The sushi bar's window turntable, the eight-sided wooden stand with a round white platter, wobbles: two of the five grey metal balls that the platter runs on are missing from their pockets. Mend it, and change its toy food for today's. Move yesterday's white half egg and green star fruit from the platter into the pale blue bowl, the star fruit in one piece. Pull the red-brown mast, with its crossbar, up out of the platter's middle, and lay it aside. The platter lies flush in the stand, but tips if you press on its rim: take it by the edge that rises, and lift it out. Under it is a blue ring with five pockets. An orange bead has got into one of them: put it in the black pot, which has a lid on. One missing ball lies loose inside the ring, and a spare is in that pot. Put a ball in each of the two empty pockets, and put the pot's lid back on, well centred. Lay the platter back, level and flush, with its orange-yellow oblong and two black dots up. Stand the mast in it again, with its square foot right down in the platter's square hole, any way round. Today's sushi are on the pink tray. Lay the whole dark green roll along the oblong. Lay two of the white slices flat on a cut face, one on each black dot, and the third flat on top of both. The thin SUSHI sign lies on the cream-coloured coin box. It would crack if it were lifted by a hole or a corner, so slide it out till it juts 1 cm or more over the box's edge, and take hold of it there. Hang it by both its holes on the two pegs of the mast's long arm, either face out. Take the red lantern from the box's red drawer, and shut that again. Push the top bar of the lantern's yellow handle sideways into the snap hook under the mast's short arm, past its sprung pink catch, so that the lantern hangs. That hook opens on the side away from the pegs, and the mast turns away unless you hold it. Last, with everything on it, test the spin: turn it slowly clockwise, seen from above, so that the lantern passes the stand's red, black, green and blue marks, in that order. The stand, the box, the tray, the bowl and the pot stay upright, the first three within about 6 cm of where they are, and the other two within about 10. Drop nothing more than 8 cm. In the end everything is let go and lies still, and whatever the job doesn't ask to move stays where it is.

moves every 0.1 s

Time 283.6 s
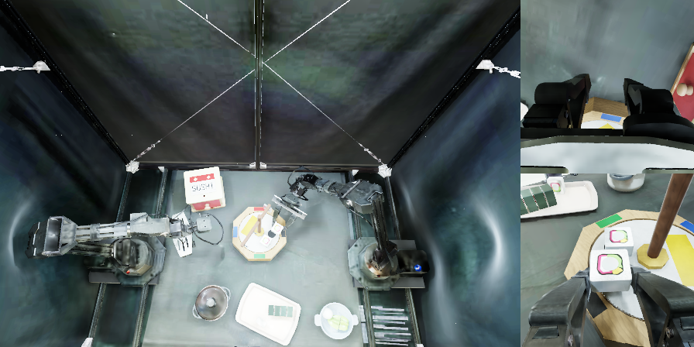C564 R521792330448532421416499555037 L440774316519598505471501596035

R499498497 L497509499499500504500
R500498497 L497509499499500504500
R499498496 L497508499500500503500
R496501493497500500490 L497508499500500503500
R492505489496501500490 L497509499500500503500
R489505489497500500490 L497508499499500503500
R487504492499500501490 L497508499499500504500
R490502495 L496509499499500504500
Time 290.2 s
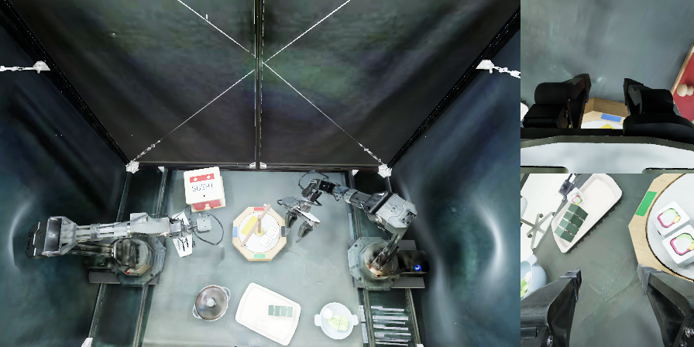C564 R534780317455551426452556568057 L440775316519598505471501596035

R510492469498511474500 L497508499500500503500
R508494467498511474500 L497508499500500503500
R506495467499510475500 L497509499500500504500
R503496467499511476500 L497508499499500503500
R502498466500511476500 L496509499499500504500
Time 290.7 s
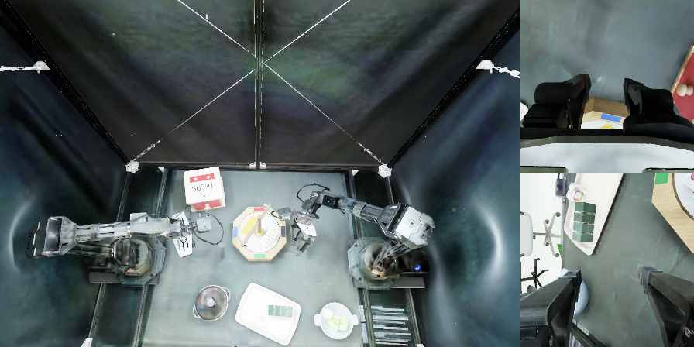C564 R536776304465565432493570571057 L440775316519598505471501596035

R499498464500511476500 L497509498499500504500
R496498464501511476500 L497508499500500503500
R494498463501512477500 L497508499500500503500
R491498462502513479500 L497508499500500503500
R489498461503515480500 L497508499499500504500
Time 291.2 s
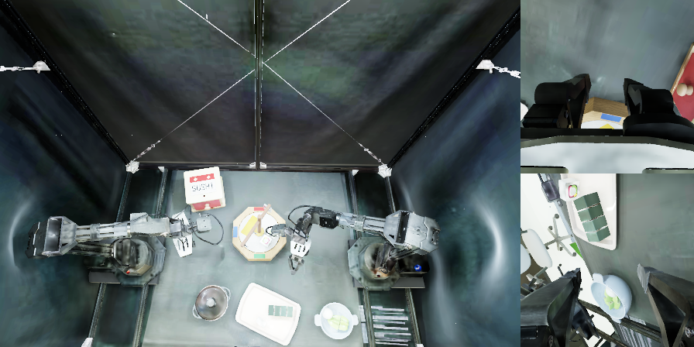C564 R534776287479575437537565566057 L440775316519598505471500596035

R489498461504516481500 L497509499499500504500
R488499461504517483500 L497508499499500503500
R488501463504519484500 L497508499500500503500
R486503465504520485500 L497509499499500503500
R485504467503521486500 L497508499500500503500
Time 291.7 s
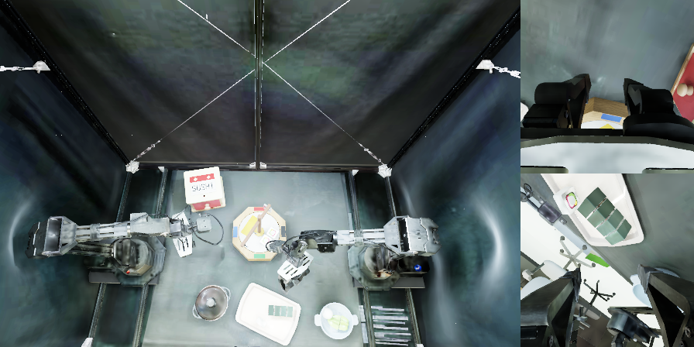C564 R530777271485583446573546550057 L440775316519598505471501596035

R484507469503521487500 L497508499500500503500
R483508471503522487500 L497508499499500503500
R481510473502523487500 L497508499499500504500
R480511474502524488500 L497509499499500504500
R478513478502524488500 L497508499500500503500
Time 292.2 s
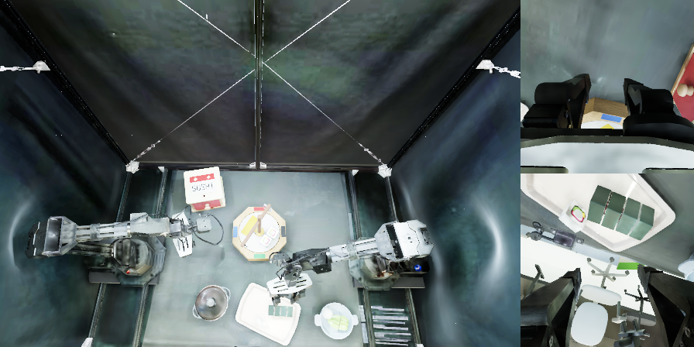C564 R523780259485587454595526517057 L440775316519598505471501596035

R477514479502523489500 L497508499500500503500
R476515482501524490500 L497508499500500503500
R476517484501525491500 L497508499499500503500
R476517485501525491500 L497508499500500503500
R475516484500525492500 L497508499499500503500
